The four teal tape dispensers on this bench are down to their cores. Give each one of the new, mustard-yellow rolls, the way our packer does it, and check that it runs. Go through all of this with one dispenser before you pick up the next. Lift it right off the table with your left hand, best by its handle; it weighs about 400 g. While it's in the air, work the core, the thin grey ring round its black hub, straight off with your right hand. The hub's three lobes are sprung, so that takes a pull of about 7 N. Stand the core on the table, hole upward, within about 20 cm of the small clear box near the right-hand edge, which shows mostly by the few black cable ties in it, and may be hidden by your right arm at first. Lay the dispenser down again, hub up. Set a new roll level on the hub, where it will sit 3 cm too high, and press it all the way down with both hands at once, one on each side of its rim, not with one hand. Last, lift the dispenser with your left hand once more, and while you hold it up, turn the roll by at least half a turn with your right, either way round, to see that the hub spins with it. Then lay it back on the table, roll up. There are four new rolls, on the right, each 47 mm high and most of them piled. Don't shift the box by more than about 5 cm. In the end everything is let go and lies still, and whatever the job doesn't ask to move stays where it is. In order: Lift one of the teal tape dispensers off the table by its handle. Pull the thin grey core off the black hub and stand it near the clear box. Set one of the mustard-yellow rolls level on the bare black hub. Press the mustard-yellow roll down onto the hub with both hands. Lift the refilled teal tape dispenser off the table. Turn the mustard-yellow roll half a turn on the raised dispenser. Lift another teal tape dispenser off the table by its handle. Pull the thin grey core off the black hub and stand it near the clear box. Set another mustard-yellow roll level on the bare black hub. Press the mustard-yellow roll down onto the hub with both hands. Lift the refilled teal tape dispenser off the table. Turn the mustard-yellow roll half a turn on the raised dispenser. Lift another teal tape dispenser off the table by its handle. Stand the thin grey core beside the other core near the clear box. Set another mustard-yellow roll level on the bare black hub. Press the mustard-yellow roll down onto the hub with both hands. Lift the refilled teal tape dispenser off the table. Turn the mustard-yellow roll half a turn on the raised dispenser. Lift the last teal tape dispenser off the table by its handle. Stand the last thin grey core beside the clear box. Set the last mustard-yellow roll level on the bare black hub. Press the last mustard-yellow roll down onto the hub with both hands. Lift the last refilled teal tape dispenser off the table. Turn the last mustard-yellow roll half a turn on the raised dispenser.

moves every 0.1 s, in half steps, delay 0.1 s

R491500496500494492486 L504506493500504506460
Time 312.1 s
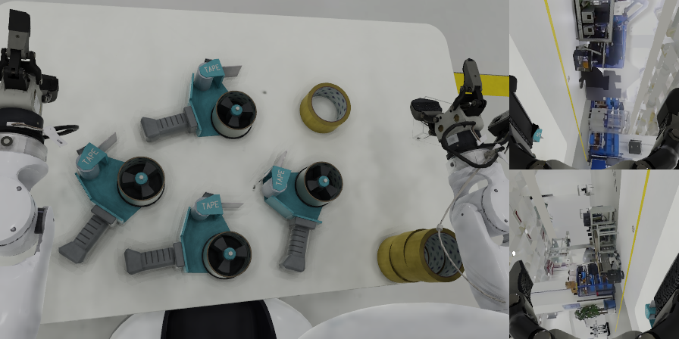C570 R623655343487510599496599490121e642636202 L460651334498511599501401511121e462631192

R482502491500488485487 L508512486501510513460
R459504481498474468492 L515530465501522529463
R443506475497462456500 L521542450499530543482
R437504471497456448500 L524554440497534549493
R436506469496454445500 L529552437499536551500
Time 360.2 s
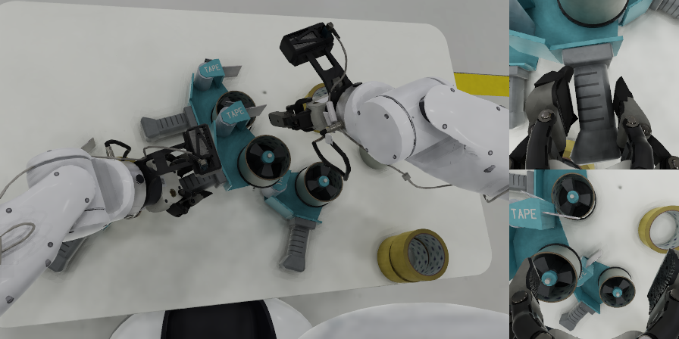C570 R558662323479588541588499547109e646608270 L527683300571564529539499408036e439616217

L536484561503490495490
L517488529503496497490
L511486513
L507488506
L507488506
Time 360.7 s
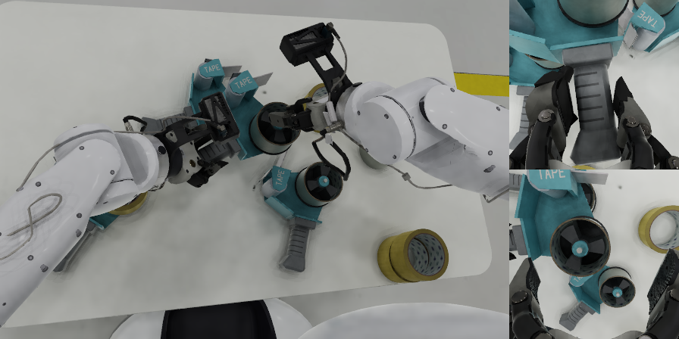C570 R558662323479589541588499547109e646608270 L530682307571563533543499410036e445621222

L507486506
L507486506
L507488506
L505492503
L503494503
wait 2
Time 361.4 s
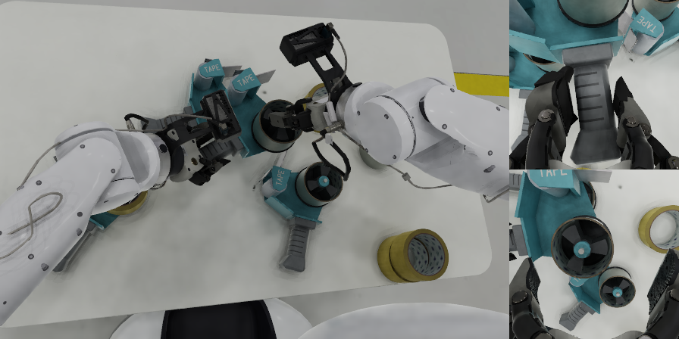C570 R558662323479588541588499547109e645608270 L531681308571562533543499410036e445621222

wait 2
R495508497
R491516494
R486536490
R481554487501502498500
R486564484
R489562487e482544475
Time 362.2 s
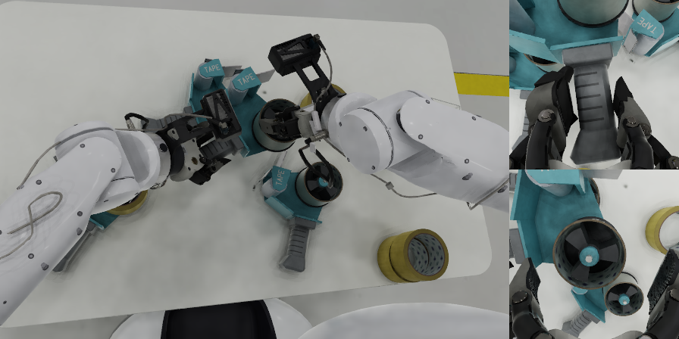C570 R555671322479588543589499546109e643612269 L531681308571562533543500410036e445621222

R496548493e488538474
R496536493
R498516499500500500460
R500506500502500501460
R500502500502500501460
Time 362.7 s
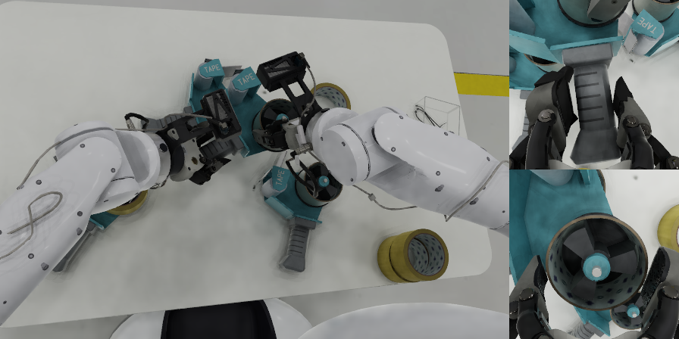C570 R554678321480588542589498546088e640618266 L531681308571562534543500410036e445621222

R501502498500500500460
R501500498500500500460
R501500498500500500460e500508494
R501496498493500513490e511514480
R499494498483500525490
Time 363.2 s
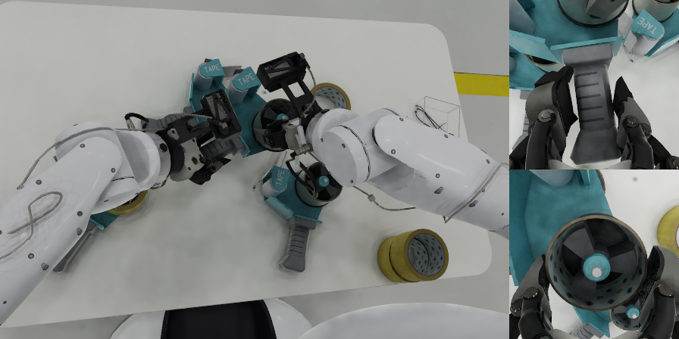C570 R554678321477588541588502547088e640618265 L531681308571562533543500410036e445621222

R502490499497502505490
R502488501511502480490
R495488497518498472490
R492486498517496474490 L496502499
R494486498503496497490e492506498 L496504499
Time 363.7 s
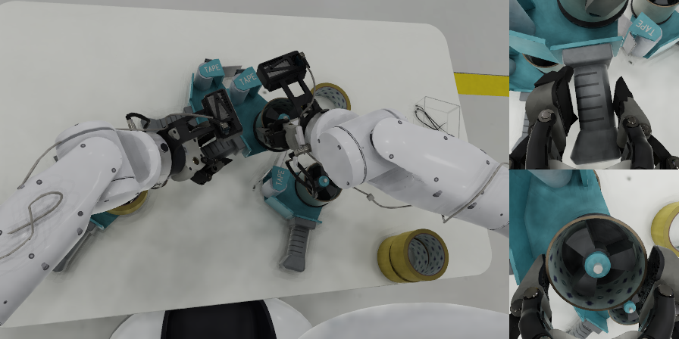C570 R555676321487588547588489545088e640618265 L532680308572561533542499409036e445621222

R494484500489498520490e516522471 L496504499
R498486499482502528490 L496506499
R500486500482502528490 L498506499
R498484499498500506490 L499504498
R498484499513500483490 L498504499
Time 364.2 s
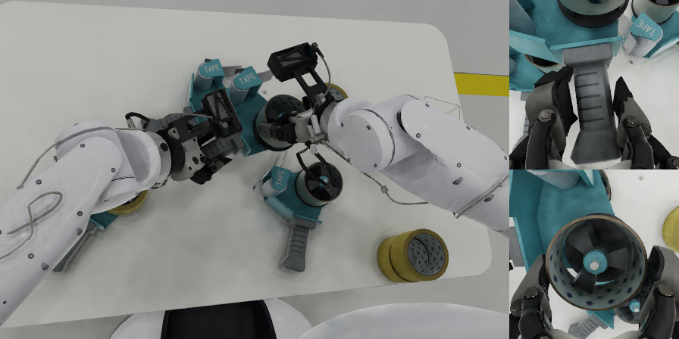C570 R555673321474589538589506545088e641619264 L532680308572561533543500410036e445621222

R492484498519498474490 L498504499
R492482498519498474490 L496504499
R492482500503498497490 L496504499
R493482502489498520490
R501482504484500529490e526524463
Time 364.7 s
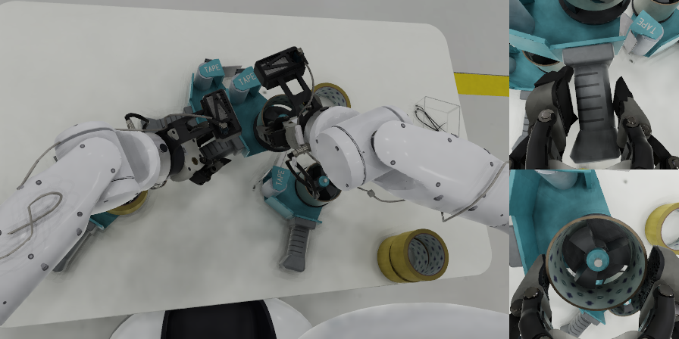C570 R554670320482589543588496547088e639617267 L531681308571562534543500410036e445621222

R503484503484500529490e524524463
R501484502498502506490
R500486500513502481490 L504496499
R493474496510498484490 L506494502
R492462498 L504494501
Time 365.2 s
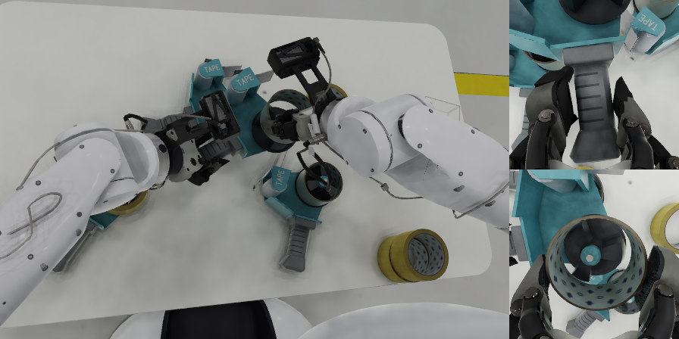C570 R554667320480589542589498546088e641618265 L531682308571562533543500410036e445621222

R497458503 L504494501
R499460504 L504496501
R501474504 L502496501
R501488504
hold
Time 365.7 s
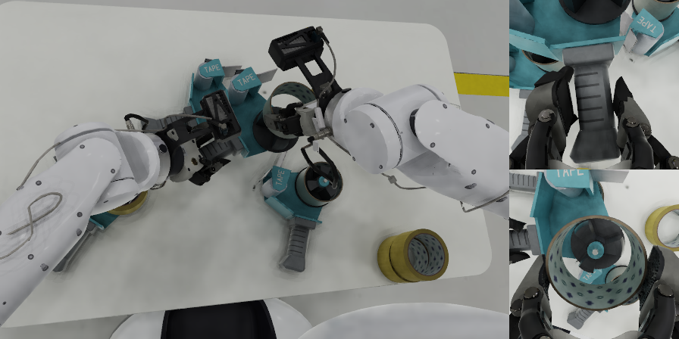C570 R554660321480588542588498547088e641615268 L531681308571562533543499410036e445621222

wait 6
R507498506
R516496510
R546504529 L495504480499494502490
R573514546499502502490 L488508460499488502490
R602528562498506499490 L475522413497478505490
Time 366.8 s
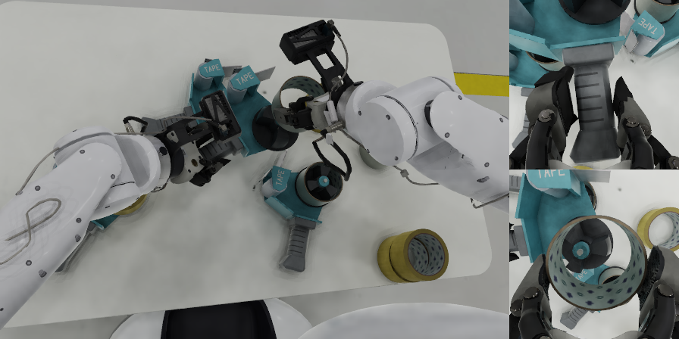C570 R562660326478588543588499547088e646613266 L530681305569562537547500412036e442618217

R613538565498508499490e555482473 L468528380494470507490
R615542567498508499490e548482475 L469532357493472504490
R617544566499506498490 L469530359493470504490
R609556564499506498490 L477524393493478504490
R606566559499506498490 L489516423496488501490
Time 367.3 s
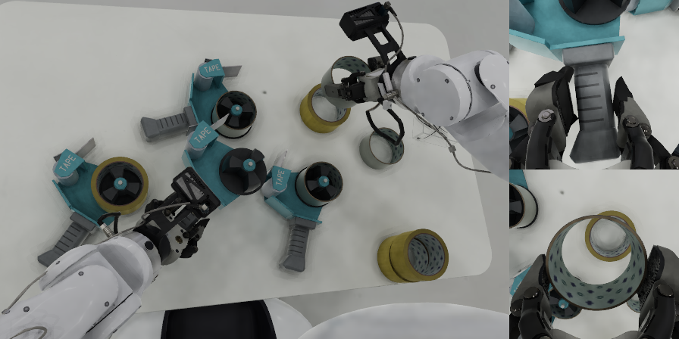C570 R589670343480588543590499544088e655611260 L521687277553567552570501428036e435610198

R601574556498506499490 L495506465
R599576555498508499490 L501506482
R597578555496506499490 L502502494
R592576553498504501490 L502502494
R573574544498506501490 L502502494
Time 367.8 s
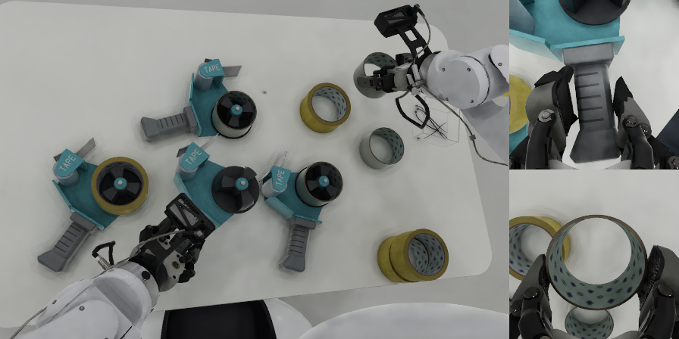C570 R613689358481588543591499542088e654612260 L520688273552567554572501430036e434607194

R554576531 L502502494
R523568516 L501502496
R507560504
R496540499
R497526497
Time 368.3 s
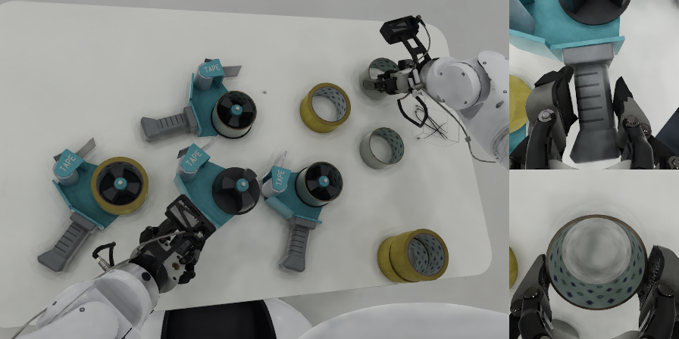C570 R620704362482589542592500539088e647615264 L520688273552567554572501430036e434607194

R498514499500500500517
R498506499500500500517
R498502499500500500514
R499502498
hold
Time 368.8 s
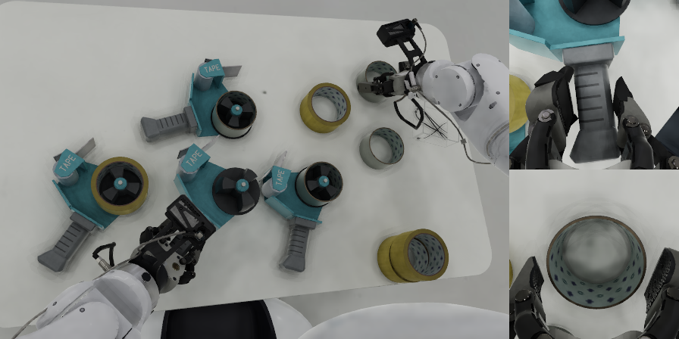C570 R620705362482589543592500539103e645615265 L520688273552567554571501430036e434607194

R499502498
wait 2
R498490499 L500514500
R498480499 L500530500
R491456496500500500517 L502556501
R486434490500500500517 L501572502
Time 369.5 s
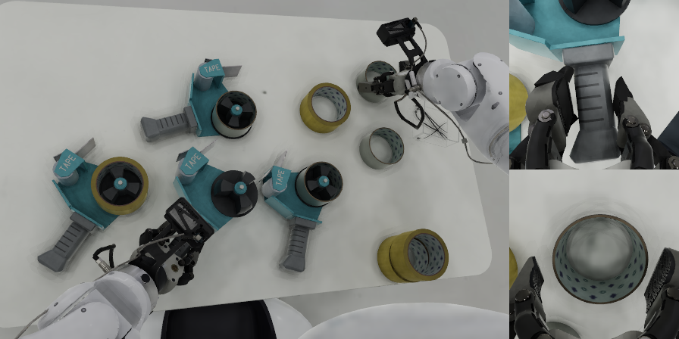C570 R619702361483589542592499539109e648615263 L520694273552566554571501430036e436610194

R459426475502498501511 L499570502
R440428459 L499558504
R418448443 L501536504
R411464437 L501520502
R410490435 L503508503500500500529
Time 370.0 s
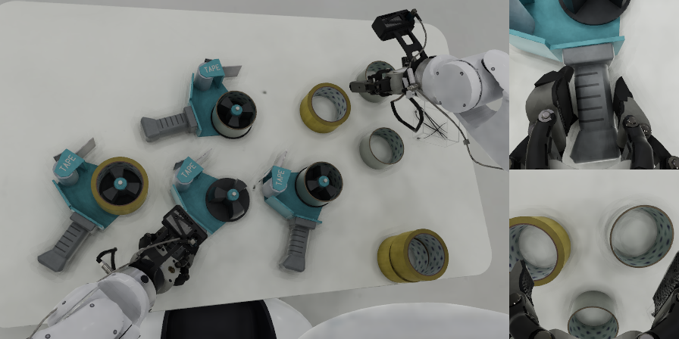C570 R604686351483589543592499539120e655614259 L520706273552566554571501430036e441616194

R411508437501498502500 L499504502498500499529
R432514451 L498504499498500501525
R453512467 L496506499499500502507
R481504487 L498504499
R491502496 L496504499
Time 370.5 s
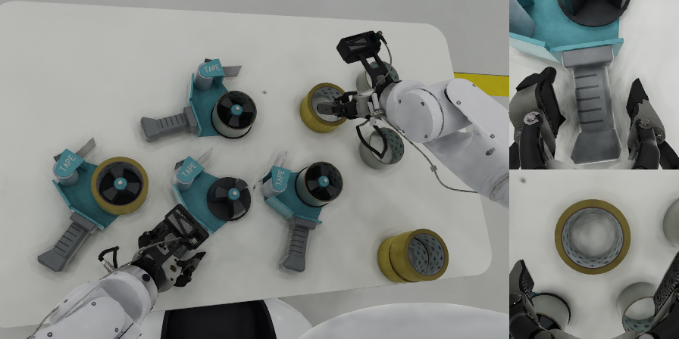C570 R590688340482588543592500539120e654617256 L521706273552566554571501430064e442617194

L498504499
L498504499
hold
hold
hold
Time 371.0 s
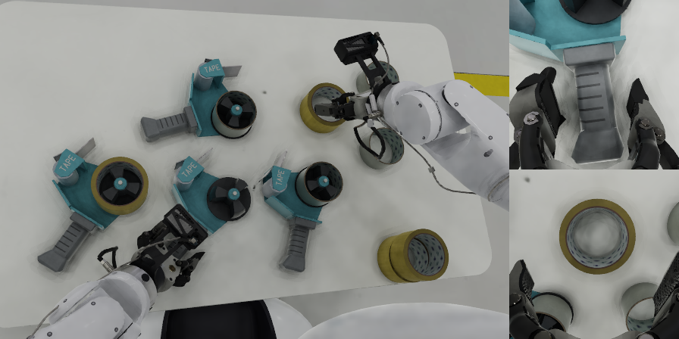C570 R590688340482588543592500539120e653618257 L520707273552567553571501430064e442617194

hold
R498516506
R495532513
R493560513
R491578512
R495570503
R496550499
